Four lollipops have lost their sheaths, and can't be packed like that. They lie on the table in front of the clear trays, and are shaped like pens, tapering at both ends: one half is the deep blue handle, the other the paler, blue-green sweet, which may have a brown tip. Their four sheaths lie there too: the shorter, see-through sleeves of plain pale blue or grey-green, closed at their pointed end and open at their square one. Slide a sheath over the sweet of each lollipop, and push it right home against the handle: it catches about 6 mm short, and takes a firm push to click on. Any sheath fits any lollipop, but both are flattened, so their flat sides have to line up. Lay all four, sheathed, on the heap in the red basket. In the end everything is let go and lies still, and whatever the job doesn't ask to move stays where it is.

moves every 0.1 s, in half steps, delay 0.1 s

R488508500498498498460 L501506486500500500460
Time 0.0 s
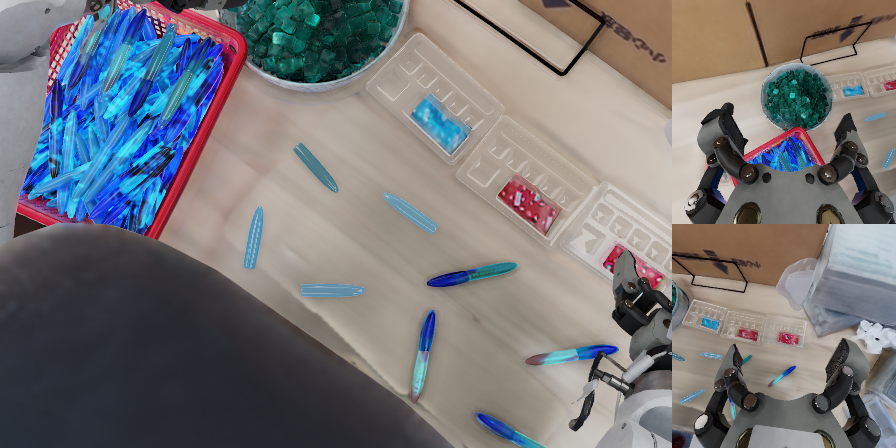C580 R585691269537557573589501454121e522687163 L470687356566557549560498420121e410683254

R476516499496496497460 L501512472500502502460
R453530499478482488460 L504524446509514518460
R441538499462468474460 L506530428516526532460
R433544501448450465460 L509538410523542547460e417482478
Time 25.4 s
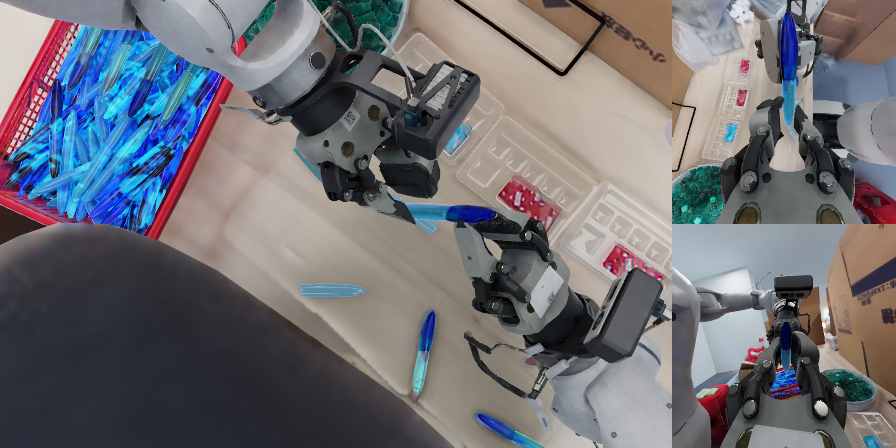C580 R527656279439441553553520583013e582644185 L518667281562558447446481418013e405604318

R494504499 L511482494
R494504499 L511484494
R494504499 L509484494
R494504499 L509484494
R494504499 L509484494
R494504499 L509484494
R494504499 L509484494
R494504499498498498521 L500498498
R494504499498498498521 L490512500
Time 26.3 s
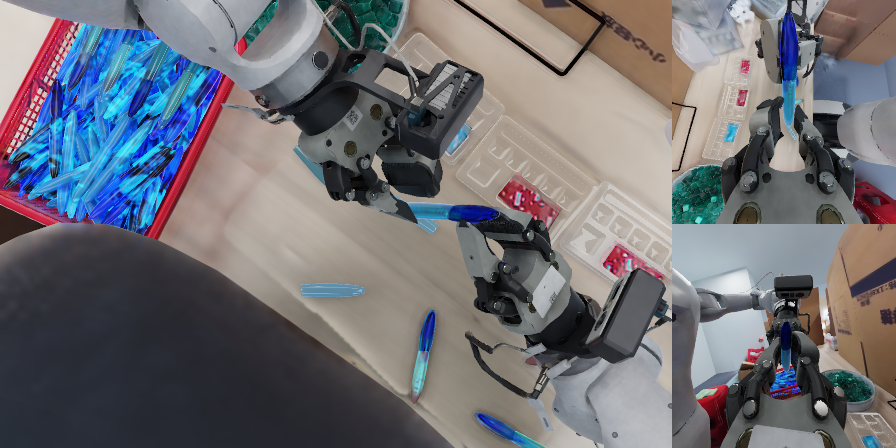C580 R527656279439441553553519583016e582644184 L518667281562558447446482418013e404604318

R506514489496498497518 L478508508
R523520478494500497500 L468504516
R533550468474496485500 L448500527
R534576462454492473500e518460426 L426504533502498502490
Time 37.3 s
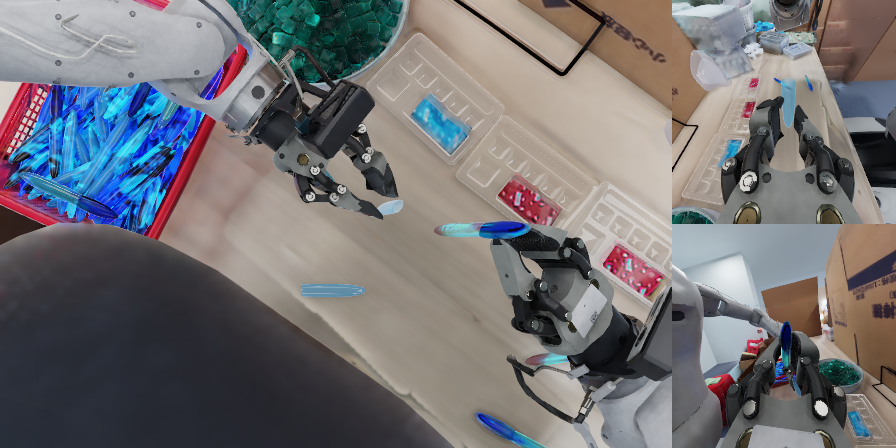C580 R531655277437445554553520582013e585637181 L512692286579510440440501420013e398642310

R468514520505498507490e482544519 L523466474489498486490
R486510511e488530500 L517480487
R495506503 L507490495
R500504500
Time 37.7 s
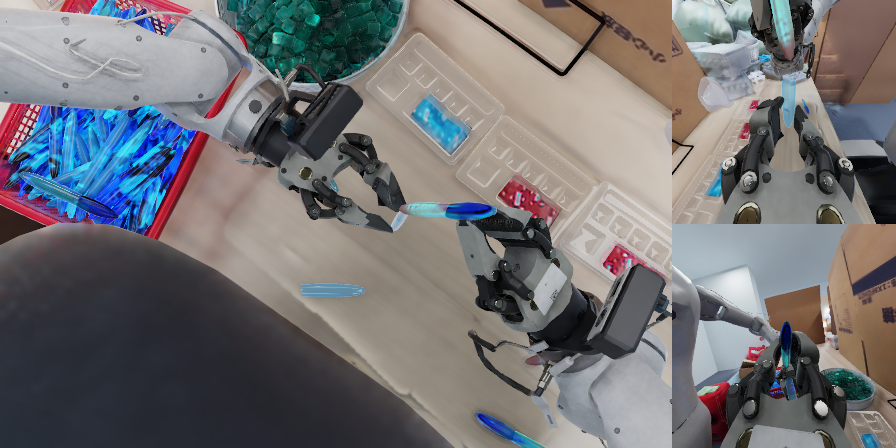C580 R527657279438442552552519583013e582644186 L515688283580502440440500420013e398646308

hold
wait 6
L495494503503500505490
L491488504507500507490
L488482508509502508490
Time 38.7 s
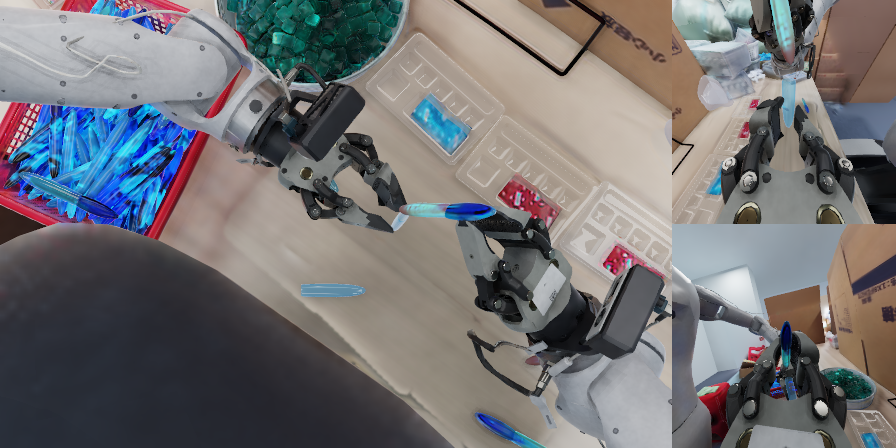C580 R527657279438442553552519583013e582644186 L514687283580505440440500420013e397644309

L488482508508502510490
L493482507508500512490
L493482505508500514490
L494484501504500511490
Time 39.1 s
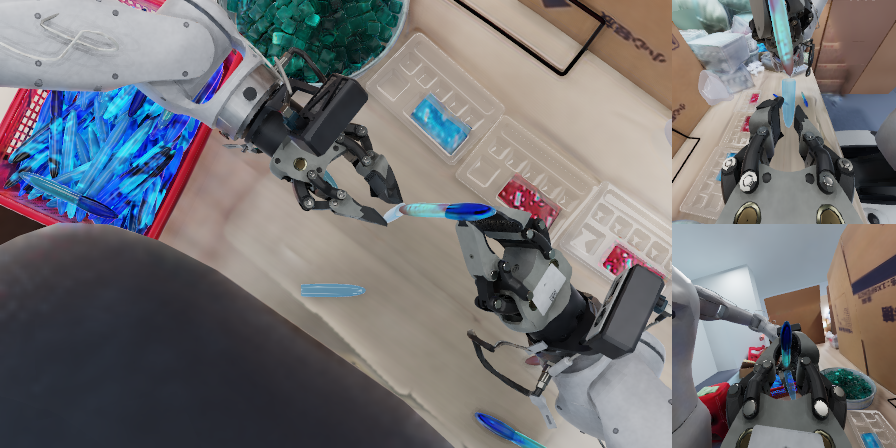C580 R527657279438442553552519583013e582644186 L513684284579515440440499420013e394639310

L496484501501500506490
L494490501499500506490
L492492500499498506490
L489492502502498511490
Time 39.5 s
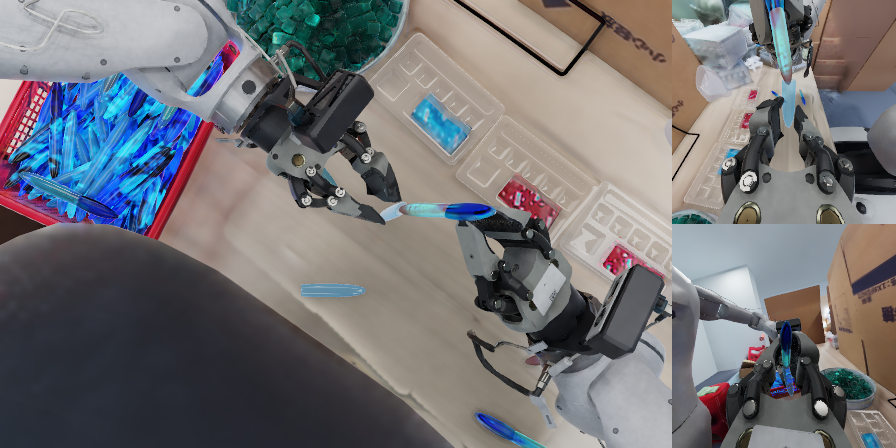C580 R527657279438442552552519583013e582644186 L512682283578519441440496420013e392636310

L489492502504500513490
L491488502506500522490
L492486500507500528490e496460511
L496482501510500533490
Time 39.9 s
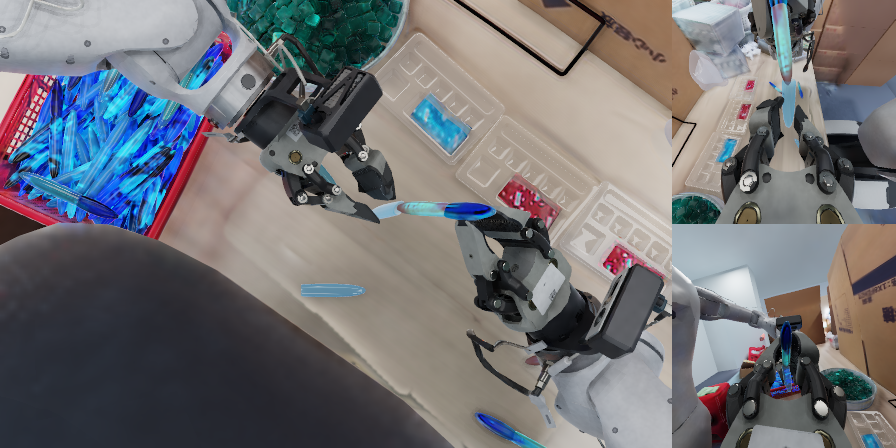C580 R527657279438442552552519583013e582644186 L511680284575533442442490419013e391631311

L498482500511500537490
L502478500512500533490
L506478499511502529490
L507486497506502513490
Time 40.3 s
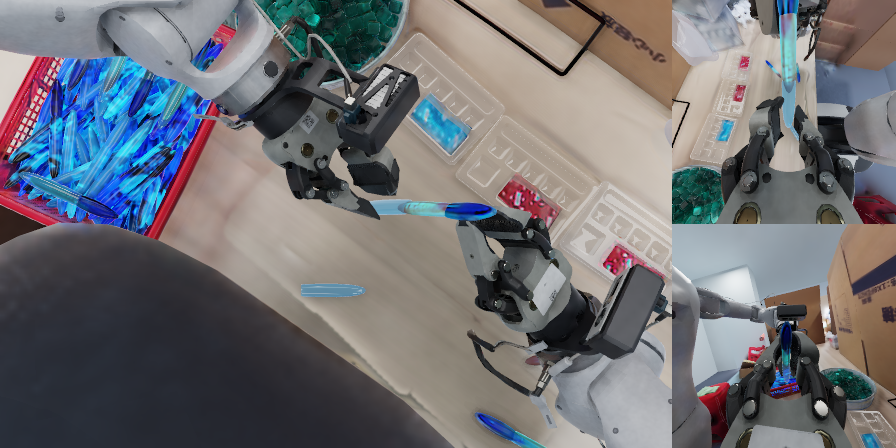C580 R527657279438442553552519583013e582644186 L511677284564555446447481418013e393625314

L505494497
hold
hold
hold
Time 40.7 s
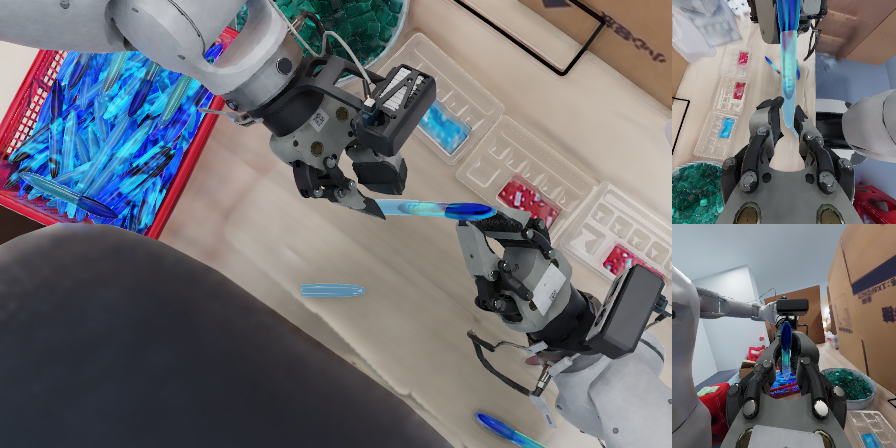C580 R527657279438442553552519583013e582644186 L512676284563556446446482418013e395624315

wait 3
L507490497
L517478495
L524468492
L526464493
L524466492
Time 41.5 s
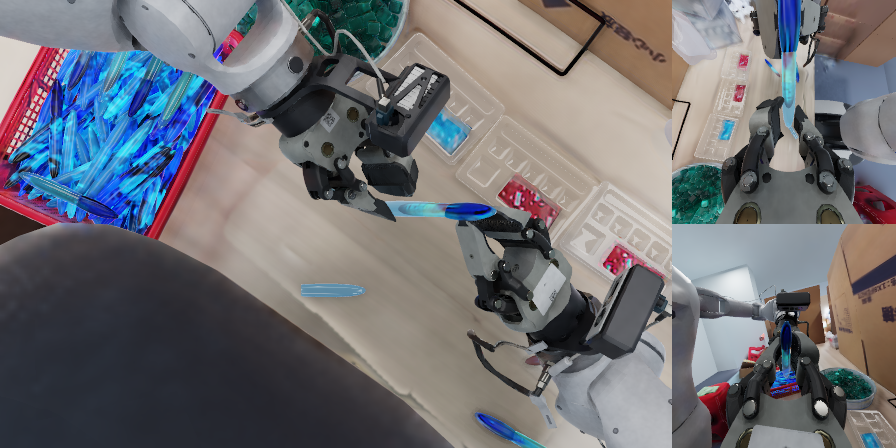C580 R527657279438442553552519583013e582644186 L515672283563556446447481418013e398623316

L522466494
L519470496
L519472496
L517474495
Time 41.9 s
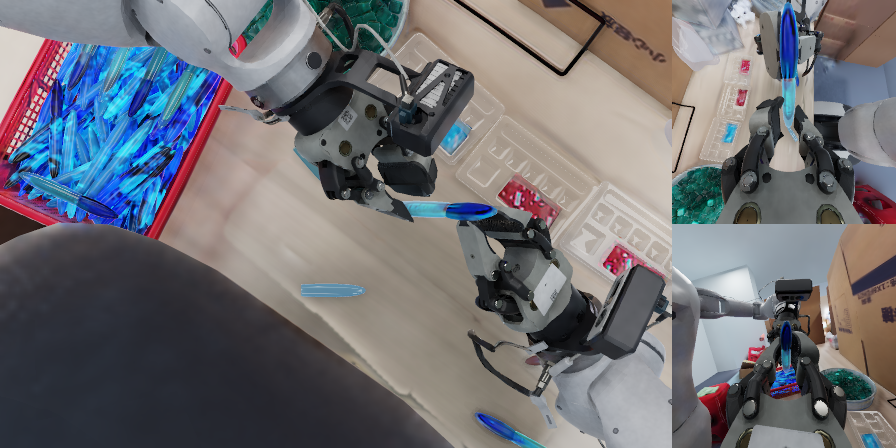C580 R527657279438442553552520583013e582644186 L518668282563556446447481418013e400622317

L513478496
L511480496
R496504499 L511482496
R496504499 L509482496
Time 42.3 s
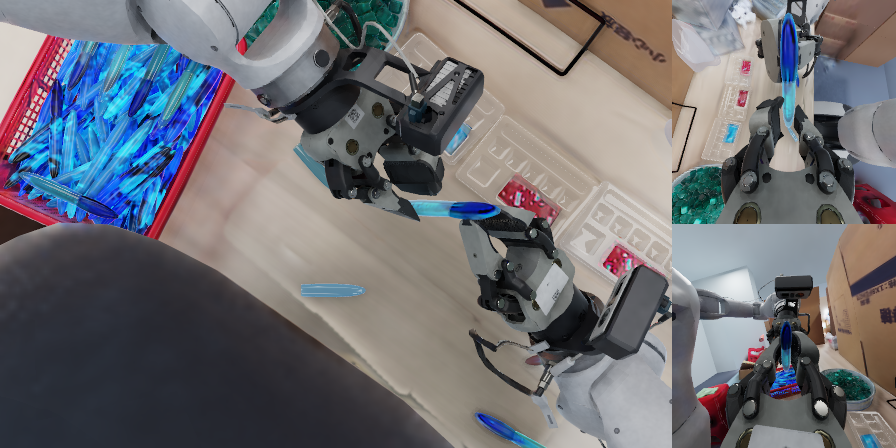C580 R528657280439441553553519583013e582644185 L519667282562557447447481417013e400621317

R496504499 L509482496
R496504499 L509482496
R496504499 L509484496
R494504499 L509484496
R494504499 L509484496
R496504499498500498522 L498498498
R496504499498500498522 L489512502
R506510489498500498517 L478508510
R521514478 L470500521
R534534460489502484500e510492441 L450498529502500502490
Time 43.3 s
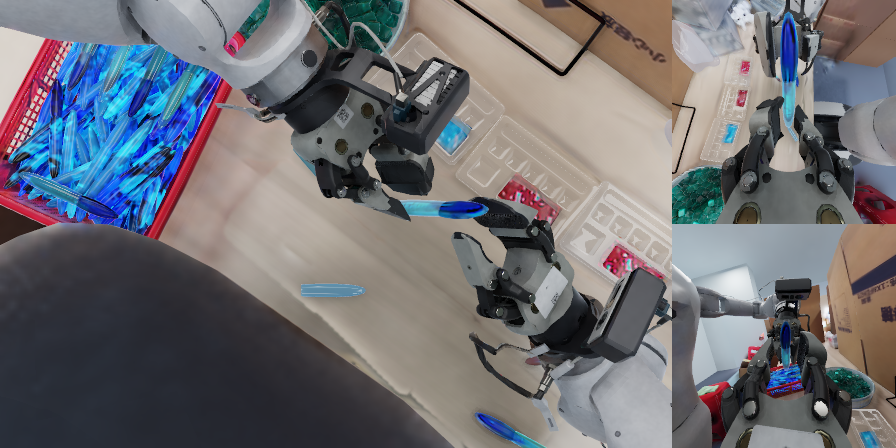C580 R528658277438442553552519583033e583642182 L515669283563556446446481418013e396621316

R543554447479504470500e514474415 L432502538
R551566435473508452500 L406512545510498510490
R547578428465506438500 L387524545515496519490
R544578429460506431500 L378532541520498524490
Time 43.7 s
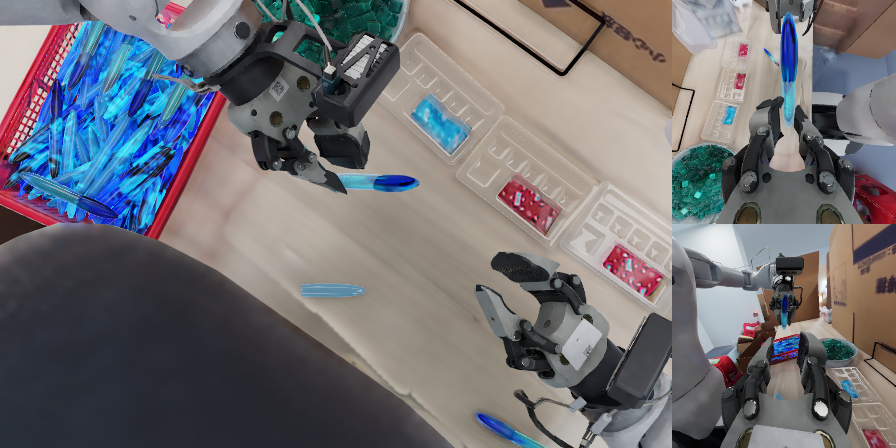C580 R535673265425477562560517578033e584635166 L497671290558563449447482417013e384617310

R539576434461504427500 L376536539521498527490
R533570437461500427500 L377540535525498529490
R530570441459498427500 L379544534527496530490
R525568446459494427500 L382546528526498532490
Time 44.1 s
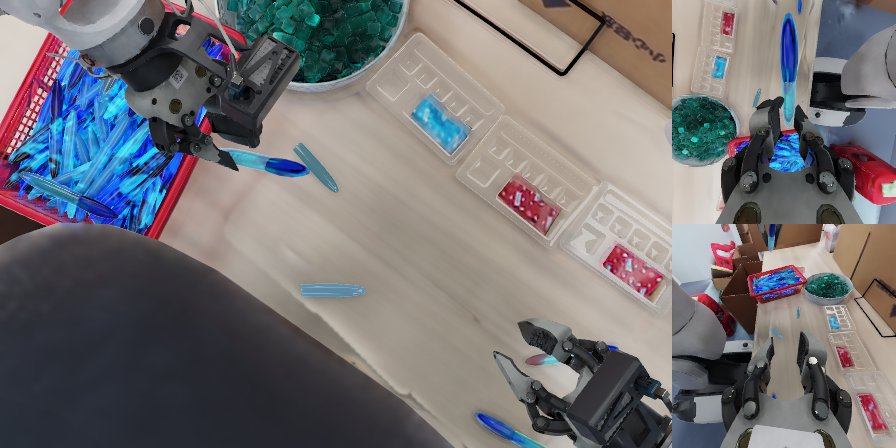C580 R541691252429539559566507575033e583625149 L472681297544582463452486414013e371613301

R521568447459492427500 L383550526528498532490
R516570450458488431500 L385556524528498532490
R512574451458486433500 L384562522526496534490
R507582453457484437500 L386568521523496531490
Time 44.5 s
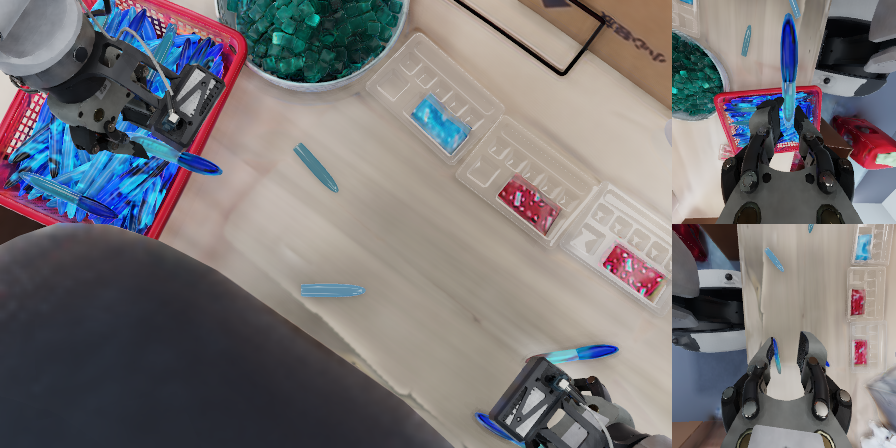C580 R547708241460585534562497579033e582624149 L448693303523596482455494411013e363610292

R499588451455482440500e527534593 L389572517521498529490
R496588458460484454500e521548600 L395582514519498526490
R486584469468486467500 L404590510516498521490e497484495
R492566478478490477500 L426588504509498514490e507492507
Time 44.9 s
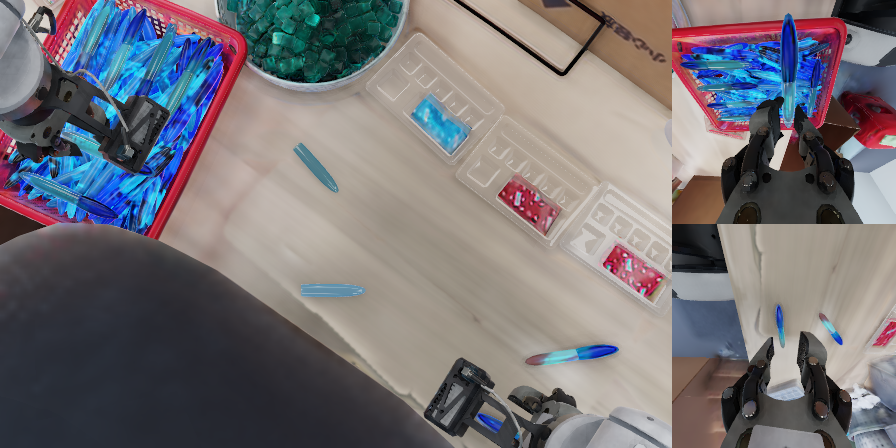C580 R549725232493600505554499584033e586629163 L428709308506600498457501410013e360609288

R492548490486492487500 L440582503504498511490
R497526495493498493500 L469564500
R498510498 L486548497
L496522499
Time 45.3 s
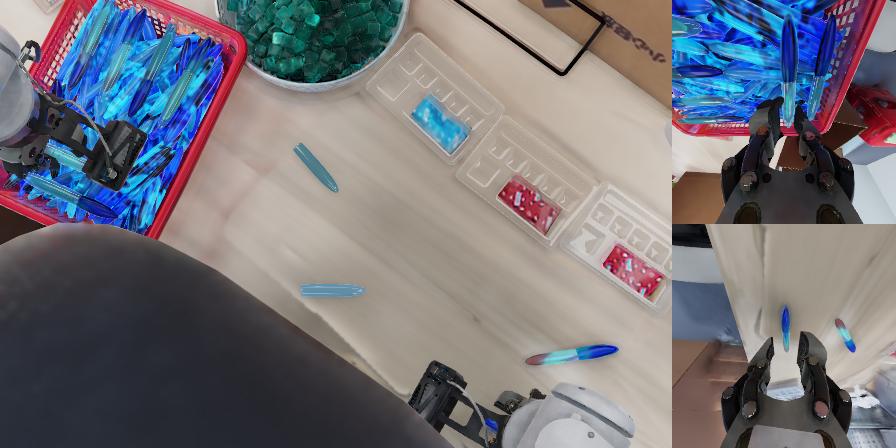C580 R548731231499600499551501586033e586633172 L421722308501600500458501409013e361609290

L498508500
hold
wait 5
R500516502500498500500 L500500502500500500514
R498532502 L500500502500500500514
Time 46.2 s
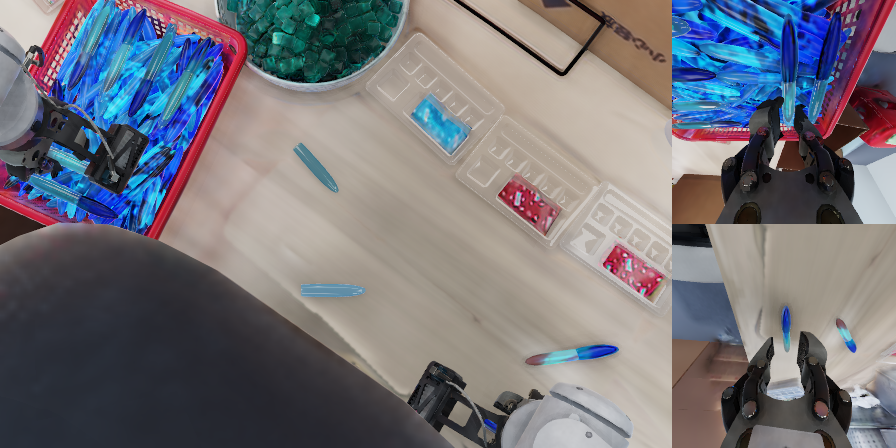C580 R548732231499600500551501586033e586634173 L421723308501600500458500409014e361610291

R496540499500498502500 L507484497500502500512
R498540498 L513468494
R500532498 L542458484500520498500
R498524498 L565458472500540498500
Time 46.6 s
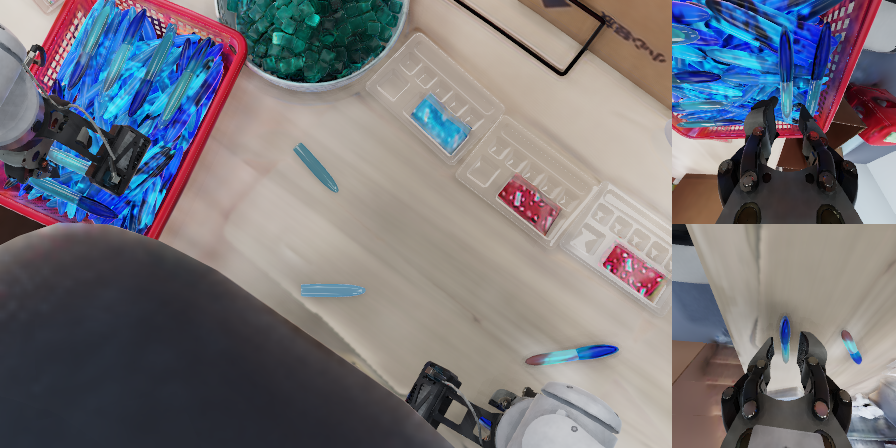C580 R548740231499600499550501587033e586636175 L423719306500600499453499412026e363611292

R498514500 L592468459500564498500
R498508500 L603478455500578498500
L605486453500584498500
L600492456501588496500
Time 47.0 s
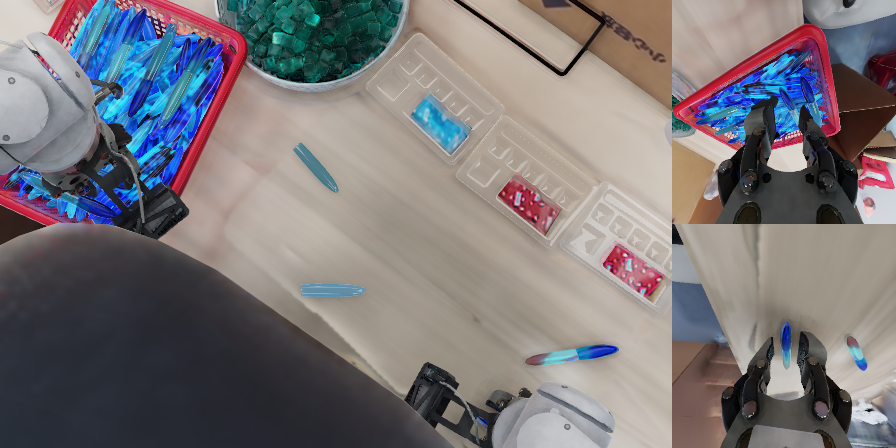C580 R547742231499600499550501587033e585637176 L441714297499600498415499447026e371616301

L596498456501590496500
L592500455500590498500
L585504464502598502500e676416589
L585504472506604503500e691414568
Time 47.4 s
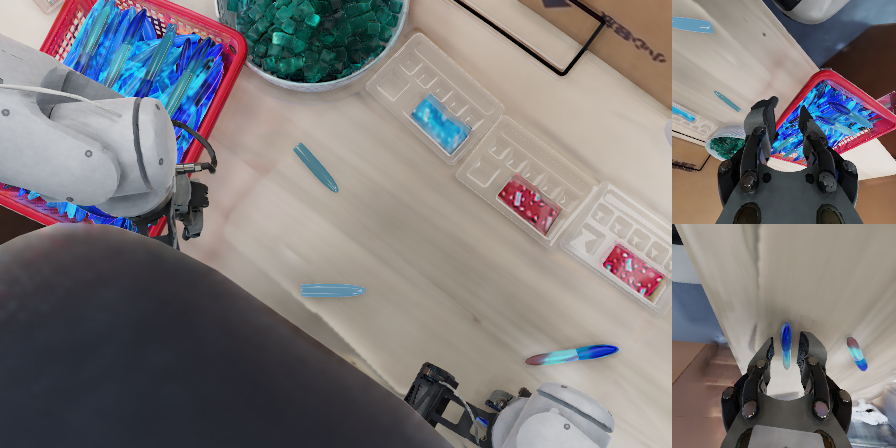C580 R547742231499600499550501587033e585637176 L459715285502600495400502508026e393617313

L578508478508598502500
L579512469504592501500
L580518465502590500500e674444485
L585520464502592500500e683436462
